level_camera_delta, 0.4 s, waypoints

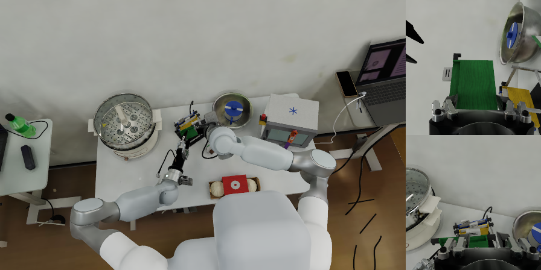R -29 1079 584, -26 71 66, 93 0 37, 46. L -101 1204 576, 27 4 96, 12 99 -7, 68. Camera 1409, -2 90 43, 100 2 0

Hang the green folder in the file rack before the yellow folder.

R500500500500500500499 L511484516508506513460
